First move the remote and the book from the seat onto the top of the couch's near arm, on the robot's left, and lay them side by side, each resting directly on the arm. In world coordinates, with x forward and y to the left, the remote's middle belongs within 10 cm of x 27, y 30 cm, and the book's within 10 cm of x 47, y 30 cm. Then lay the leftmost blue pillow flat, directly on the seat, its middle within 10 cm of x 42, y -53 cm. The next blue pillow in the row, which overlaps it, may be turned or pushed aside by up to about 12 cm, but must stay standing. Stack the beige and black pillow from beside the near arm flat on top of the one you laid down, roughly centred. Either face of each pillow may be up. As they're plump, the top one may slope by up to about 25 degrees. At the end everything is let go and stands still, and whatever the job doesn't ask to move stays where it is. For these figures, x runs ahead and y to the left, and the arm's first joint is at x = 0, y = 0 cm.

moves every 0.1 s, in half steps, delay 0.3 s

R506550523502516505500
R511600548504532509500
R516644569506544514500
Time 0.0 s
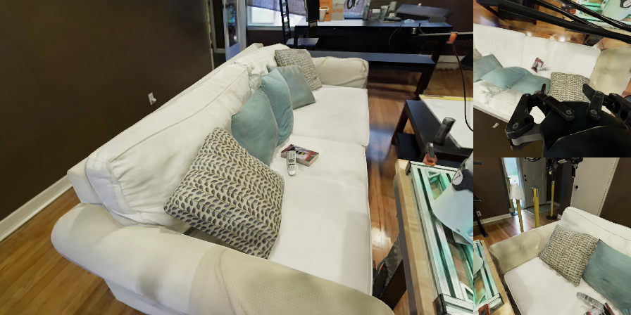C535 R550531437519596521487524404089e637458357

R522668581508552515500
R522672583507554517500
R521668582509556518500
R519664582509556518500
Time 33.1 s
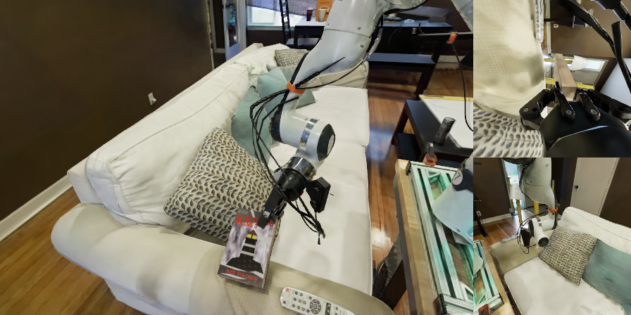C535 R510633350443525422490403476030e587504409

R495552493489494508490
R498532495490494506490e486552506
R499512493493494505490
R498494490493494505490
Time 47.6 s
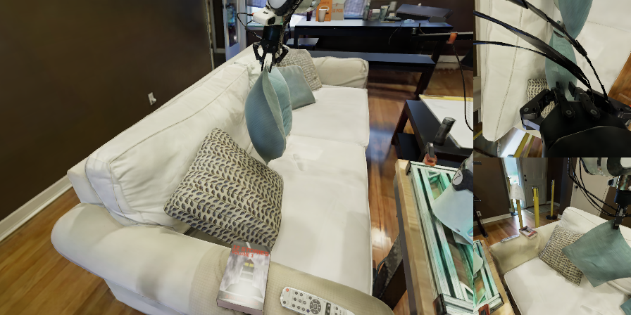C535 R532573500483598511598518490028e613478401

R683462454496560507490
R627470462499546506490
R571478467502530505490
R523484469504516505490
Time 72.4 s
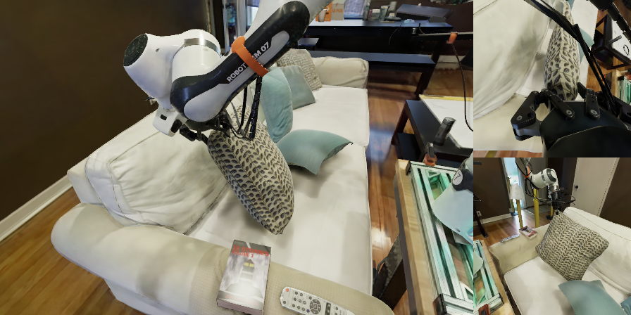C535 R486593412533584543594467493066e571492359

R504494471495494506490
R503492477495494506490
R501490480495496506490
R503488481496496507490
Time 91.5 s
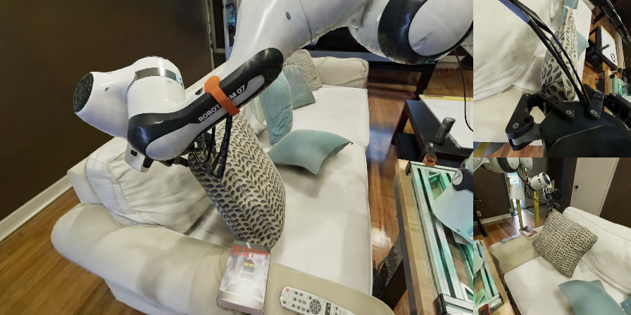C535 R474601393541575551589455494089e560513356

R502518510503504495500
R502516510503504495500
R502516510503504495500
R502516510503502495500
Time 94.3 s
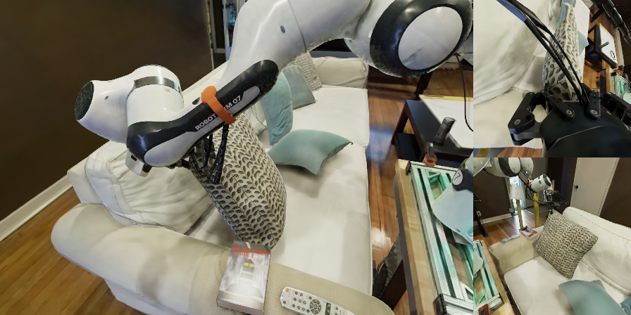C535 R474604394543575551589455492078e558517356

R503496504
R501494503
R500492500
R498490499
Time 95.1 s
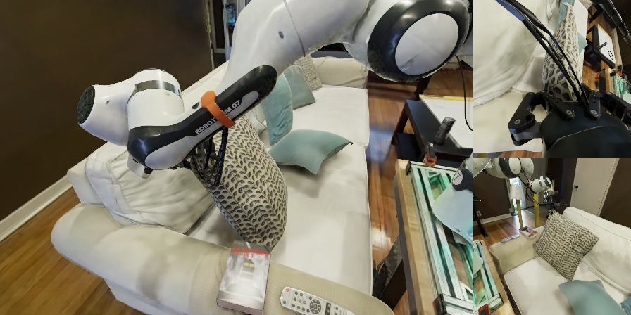C535 R475605395544573551588453491078e558518356

R497488496
R497488496
R497488496
R497488496
R497490496
R497490496
R496490495
R496492495
R496492495
R496492495
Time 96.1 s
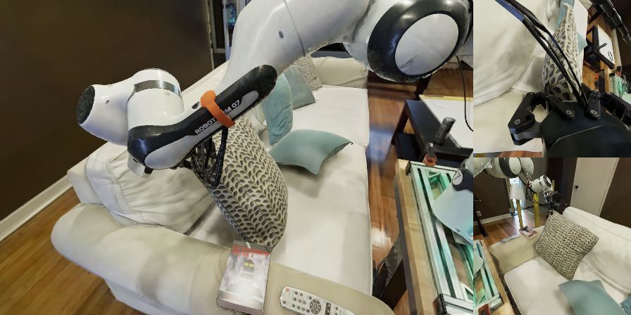C535 R475605395544573551588453491078e558518356

R496492495
R496492495
R496494495
R497494496
R499496497
R498498499
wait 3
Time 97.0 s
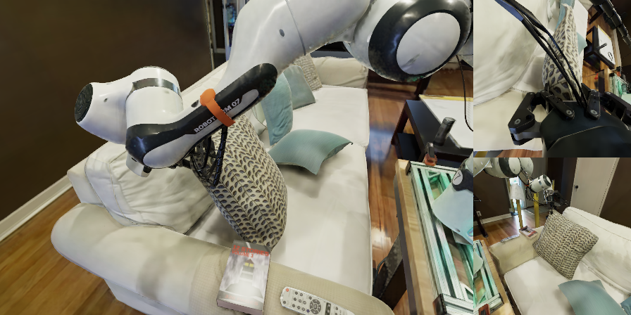C535 R475604394544574551588453491078e558517356

R504490509496502503490
R511480519495502504490
R518468531492502507490
R526462542489502508490
R532456552486504511490
R538452558485504512490
R546448564484504514490
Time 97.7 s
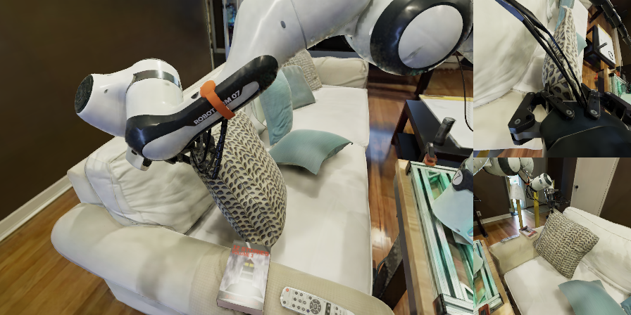C535 R475600397543575550589455491077e560513358

R552446565481504515490
R557444568480504517490
R561444569480504517490
R564446569479504519490
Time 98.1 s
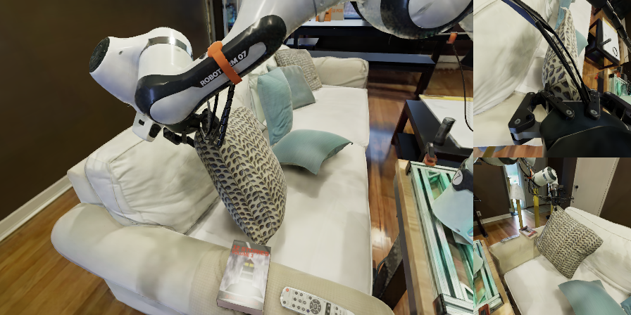C535 R479591407541580543591459491077e565502363

R566450568479504519490
R567452566481504519490
R568452564481504519490
R570456561481504519490
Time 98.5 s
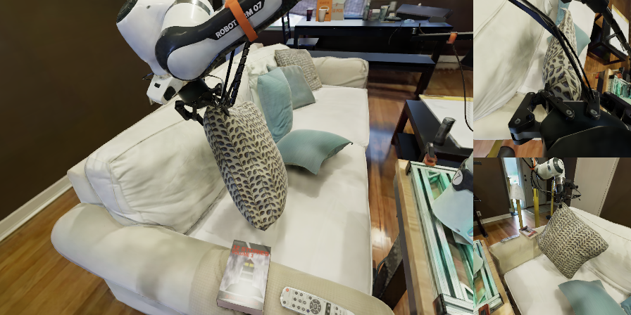C535 R486581419536587534593465491077e574490369

R571456559480504521490
R570458556480504521490
R569460553480504521490
R569464549480504521490
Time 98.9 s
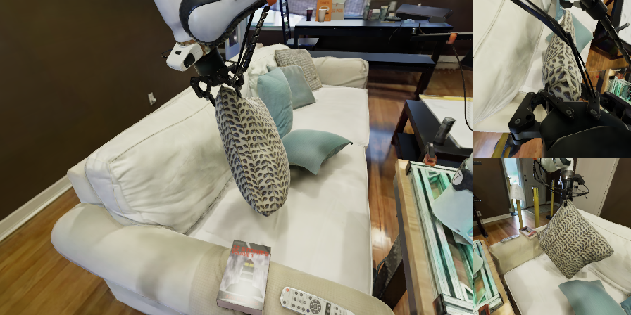C535 R495573431530592525595471491077e584481374

R568466546482506522490
R565470544484506523490
R563472544484506523490
R560478542485504521490
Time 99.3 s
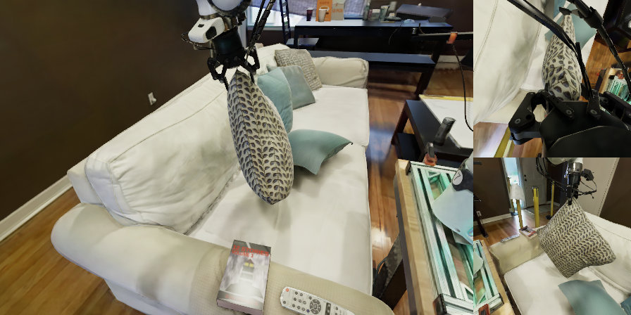C535 R505566440523596513597478490076e593474376

R558480541487504520490
R555484542488504519490
R551486540490504520490
R545488539491504518490
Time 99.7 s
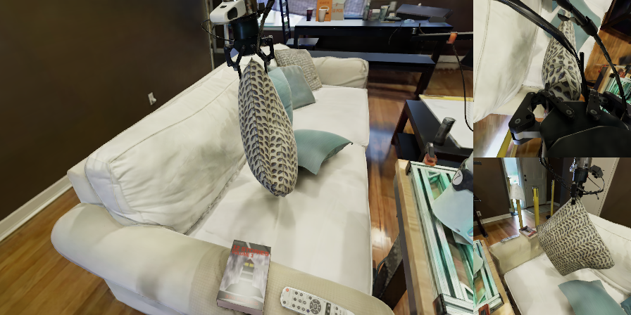C535 R515562447515599503598485489076e601470378

R542492537493504519490
R539494538494504517490
R537494537494504517490
R525496526495504513490
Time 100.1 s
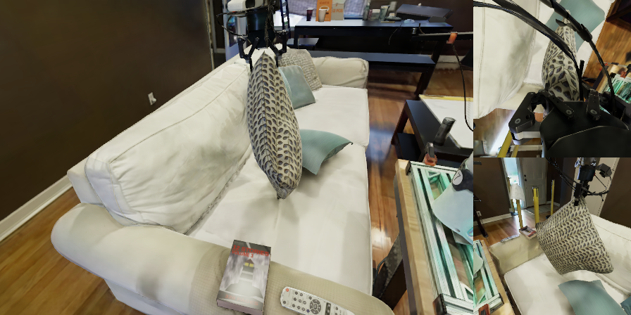C535 R523560452509599496599490487076e606468379

R511498517499504511490
R501500507503502508490
R495500502504502506490
R493500501504502506490
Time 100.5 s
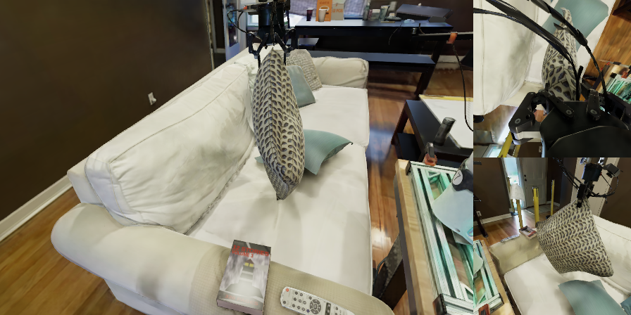C535 R528559457505600492599494486076e608468379

R492500503504502506490
R492500503504502506490
R492500503504502506490
R492500503504502506490
R492500503504502506490
R495498502504502506490
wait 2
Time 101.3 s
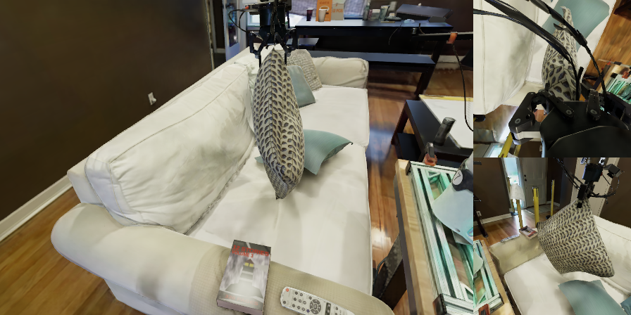C535 R527560457504600492599495486076e609467379

R504498502
hold
hold
hold
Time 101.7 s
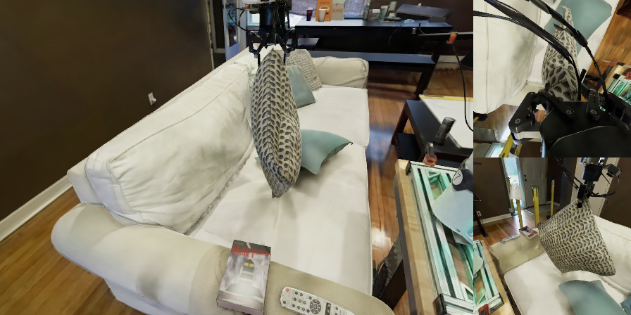C535 R527559457502600493599497486076e609467379

hold
hold
hold
R498506499
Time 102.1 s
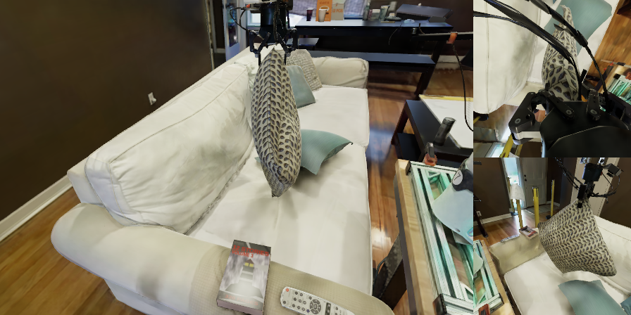C535 R527559457502600493599497485076e610467379

R498514499
R496518498
R496522498
R496518500
R497516501
R497516501
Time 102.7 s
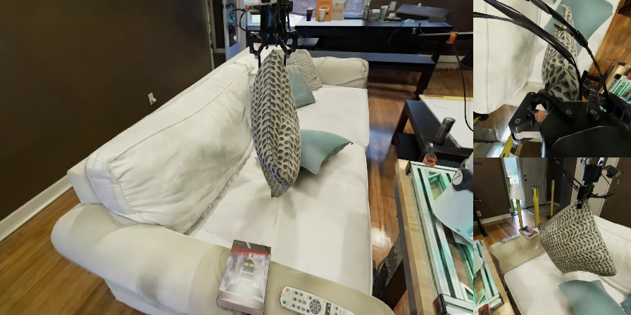C535 R527560457501600493599498486076e610467379

R497514501
R497514501
R497514501
R497514501
R497514501
R497514501
R497514501
R497514501
R497514501
R497512501
R498512499499500497514
R498512499
R498512499
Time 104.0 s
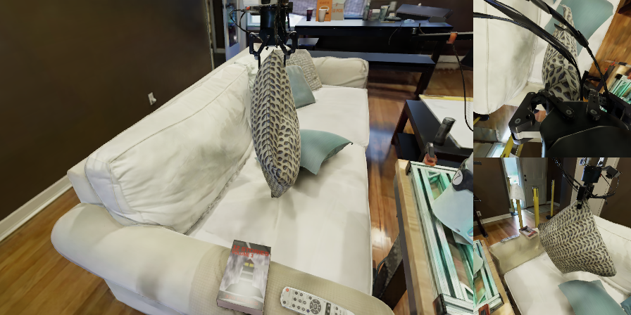C535 R527561457501600493599498485076e610467379

R497510501499498497496
R499504502499498497491
R499502502499498497492
hold
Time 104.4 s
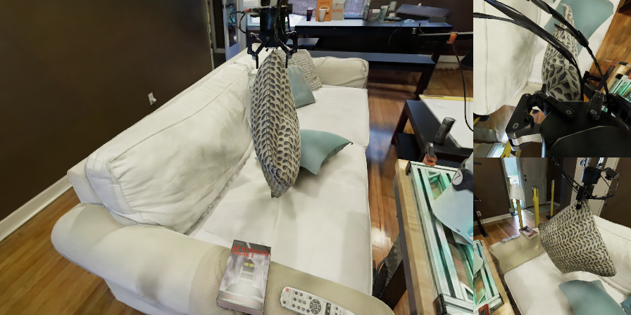C535 R527562457501600493599498485088e609467379

hold
hold
hold
hold
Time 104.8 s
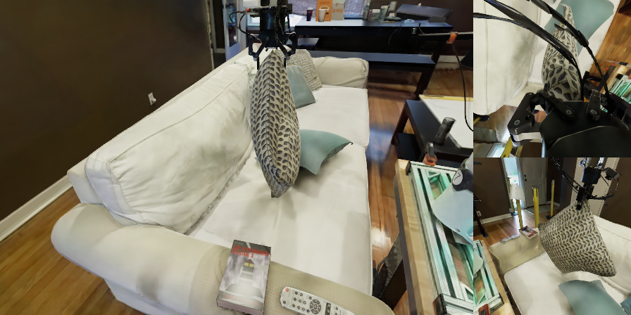C535 R527562457501600493599498485080e610467379

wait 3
R500506500501500503500
R500506500501500507500
R501508498503500513500
R505510496503500517500
R508514493503500517504
R514516491501498516500
R516520490501496516506
R518520491501496516500
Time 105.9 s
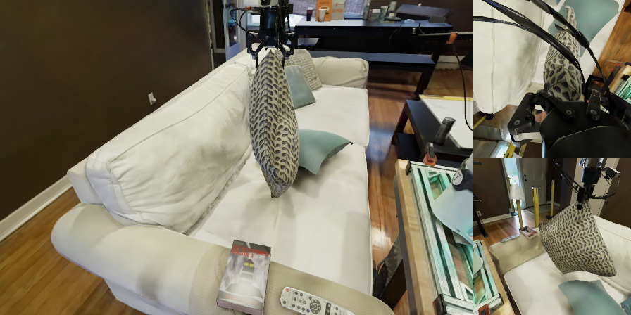C535 R525561458494600496598505483080e611466378

R518516491501494512500
R521514490499494506500
R521512490499494502460
R518512491498492499460
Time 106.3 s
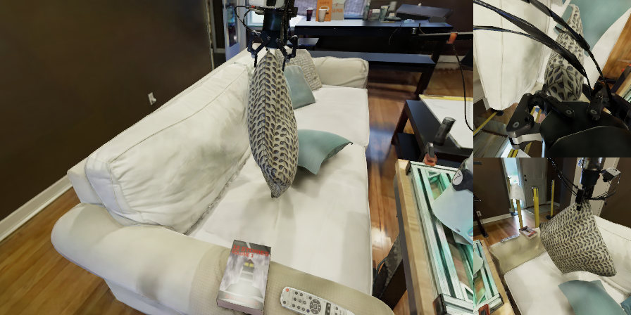C535 R524562457486599498597514481086e614464376

R517514493498492499460
R517514493498492499460
R517514493498492499460
R517514493498492499460
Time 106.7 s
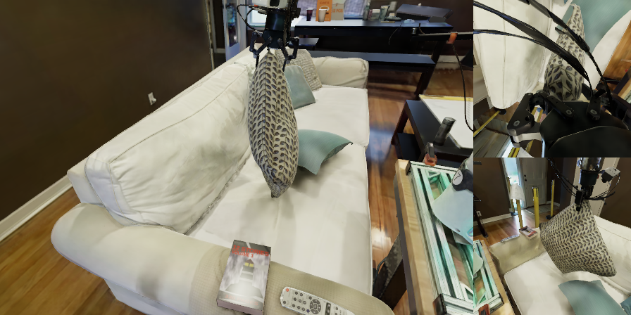C535 R525562457484599498597515481081e615464375

R516514495497494496460
R516514495497494496490
R516514495497494496490
R516514495497494496490
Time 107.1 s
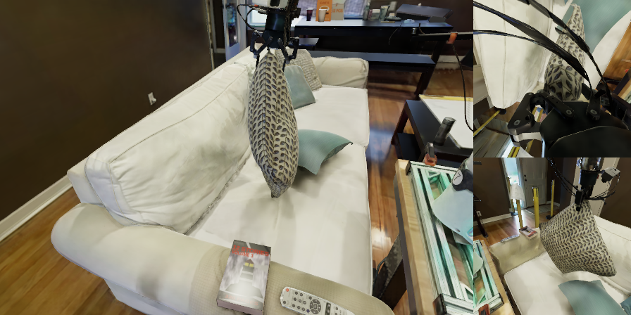C535 R525562457484599498597515481081e616463375

R516514495497494496490
R516514495497494496490
R516514495497494496490
R516514495497494496490
R516514495497494496490
R516514495497494496490
R516514495497494496490
R516514495497494496490
R516514495497494496490
R533512492498496504490
R552512491500498509490
R574512486502498514490
R588512482504498518490
R600512475505496521490
R608514470505494521490
R607516467505494521490
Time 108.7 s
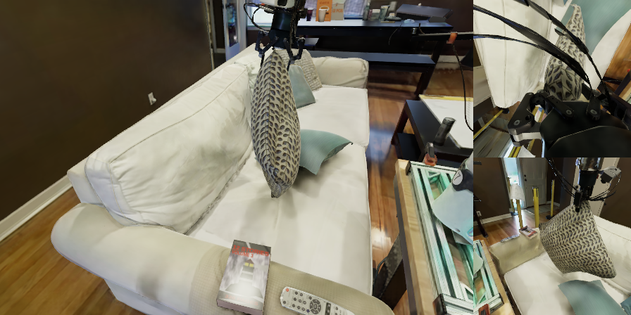C535 R531562457479598499596521479080e621462371

R605518466505492521490
R601520466505492521490
R599520465503492520490
R571498467506500519490
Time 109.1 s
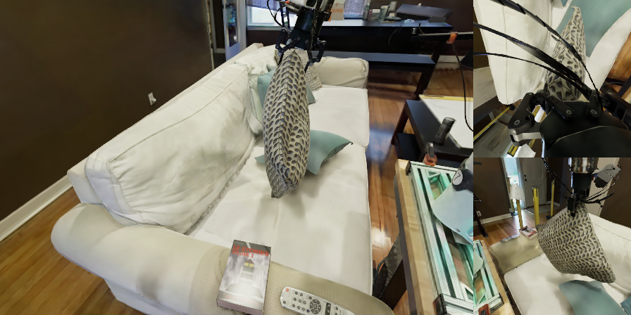C535 R546563456469595502593531479080e631459364

R544474466509506518490
R508446471512512515490
R484420478512518515490e563508442
R462396496512534513490e543506446
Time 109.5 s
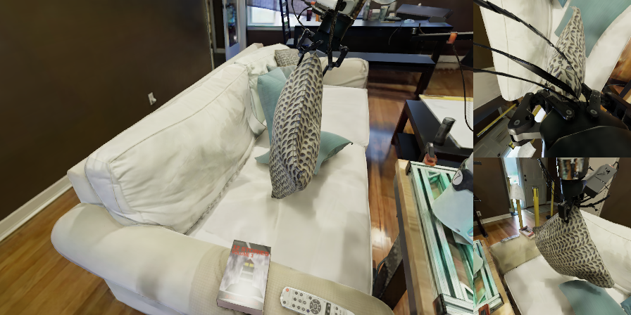C535 R558564453461592504589539477080e640459357

R448382509511548510490
R437376522509560505490
R433374535508568502490
R432372549506572501490
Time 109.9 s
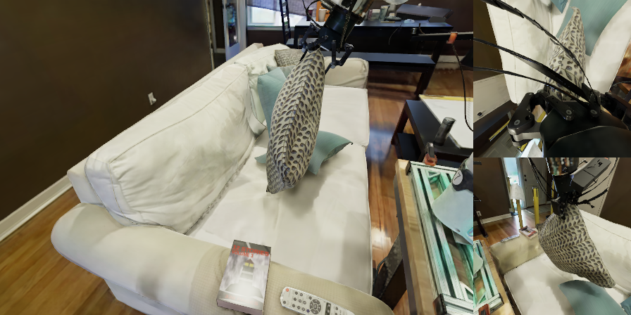C535 R555557451458590514583544465080e644459351

R431370559506574501490
R447380565506576501490
R459390567503576499490
R478410561504576497490
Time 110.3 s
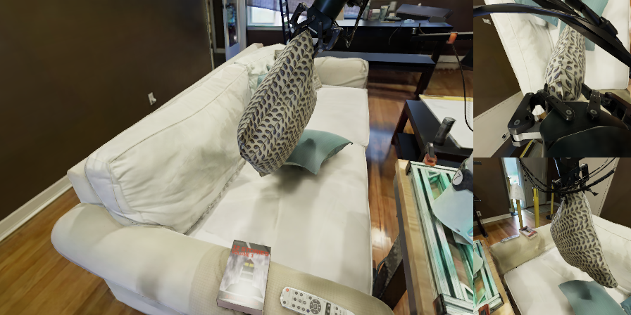C535 R545543453465589530565546439080e641459347

R492424554504578497490
R500432547506578496490
R505436543506578496490
R508434542506578496490
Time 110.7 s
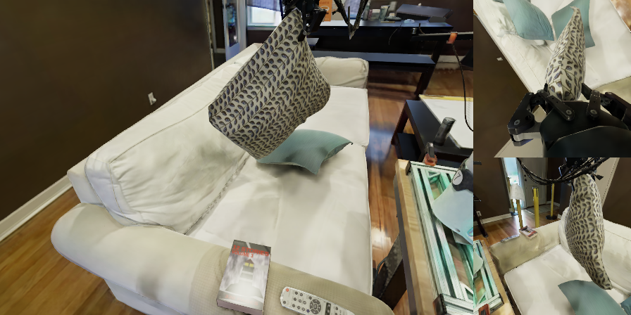C535 R540534459478589541537546419080e634459346

R509430543508578497490
R513428545509578496490
R517428547509578496490
R518428548509580496490
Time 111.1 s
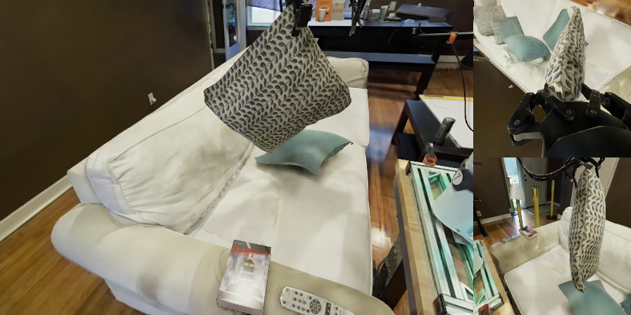C535 R541531461496589546504546411080e629459349

R517428549509580496490
R517428549509580496490
R517428549509580496490
R513436545508558497490
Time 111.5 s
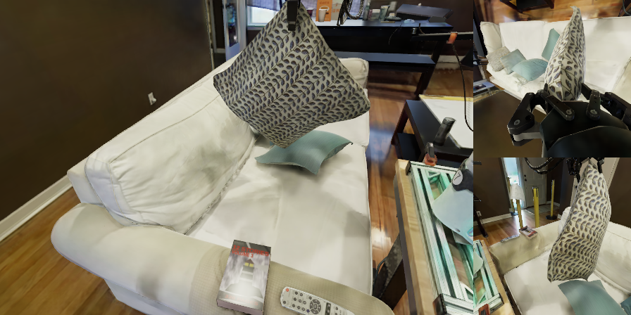C535 R543527463516588545470547417080e624459356

R509444540508534497490
R508452533506518496490
R512452524507510495490
R516452517508506493490
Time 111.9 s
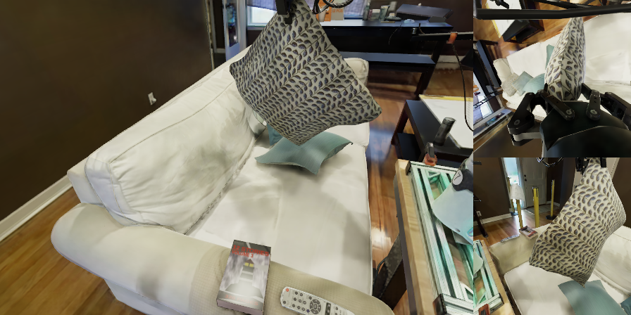C535 R544524466528588539447548430080e620461366

R517452515508504493490
R519452516508504493490
R519452516508504493490
R520452517506504492490
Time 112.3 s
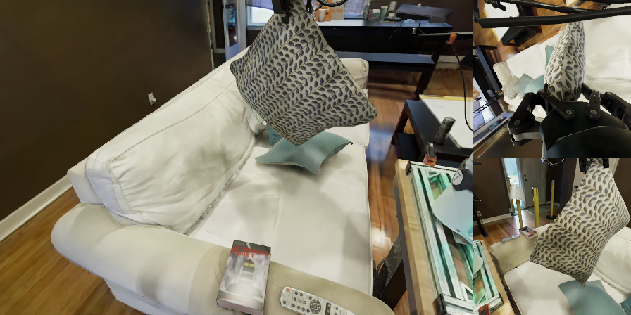C535 R543524467528588538445547431080e619461369

R520452517506504492490
R517458515505504494490
R514468512505504494490
R512474511505502496490
R512474511503502495490
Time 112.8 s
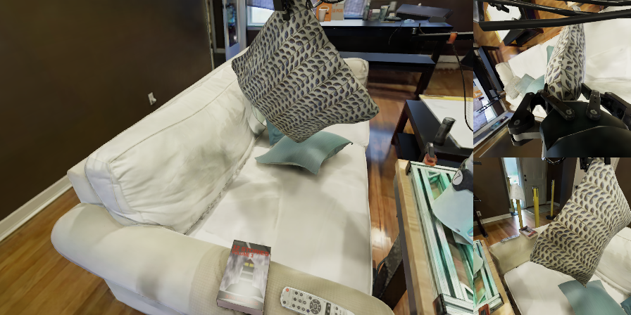C535 R543522468529587539444549433079e619461369

R512476511503502495490
R512476511503502495490
R519500516517502484490
R526526524530502473490
R532552530542502463490
R532568530546500458490
R528574528548498459490
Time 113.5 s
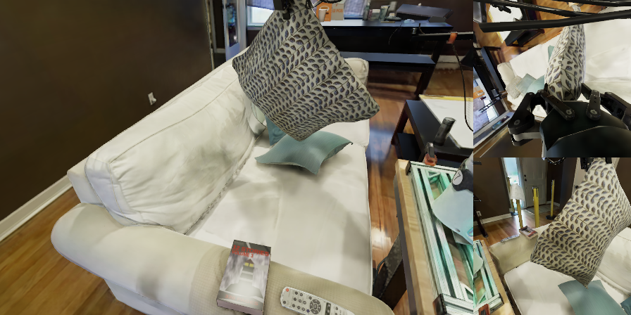C535 R544523469533584542446554435079e618462370

R526570529548496459490
R523578525547498461490
R523588521547500461490
R520602514546500463490
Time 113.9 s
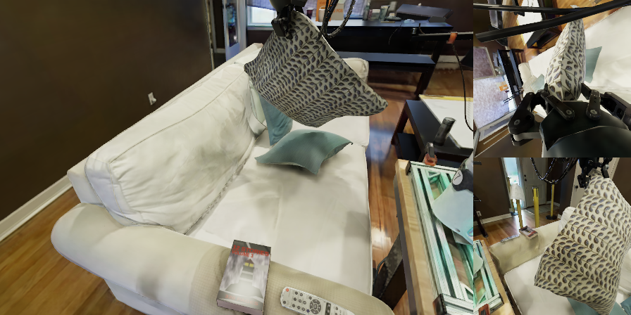C535 R547537473547566558459575448079e615464375

R514614512546500463490
R511618510545502465490
R508620511546502463490
R505614512545502465490
